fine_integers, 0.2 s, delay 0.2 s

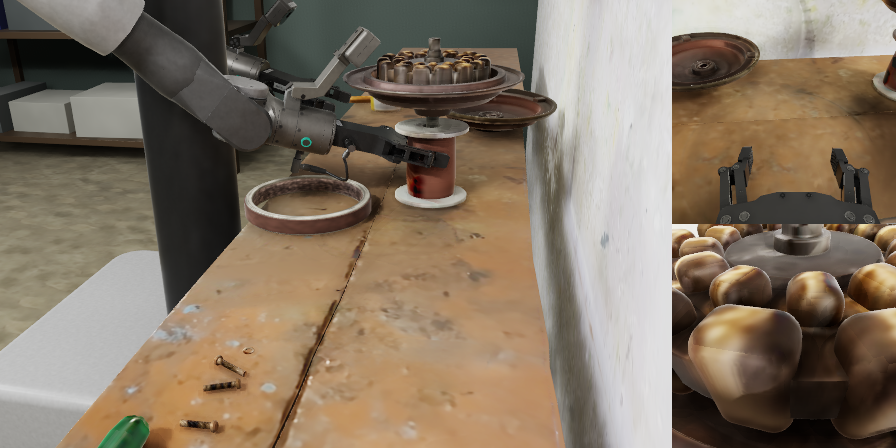R 346 -17 63, 90 35 -27, 37 -93 1, 63. L 162 218 72, 95 -10 -28, -10 -99 -1, 72. Camera 429 -897 330, -22 90 -39, 97 23 -3
34614,-1673,6285,-22985,-4444,-17499,6278,16222,21842,7214,24673,-1321,18460,7240

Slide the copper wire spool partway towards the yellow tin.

33466,1403,6285,-22410,-5279,-17047,4972,16241,21828,7221,24674,-1323,18457,7240
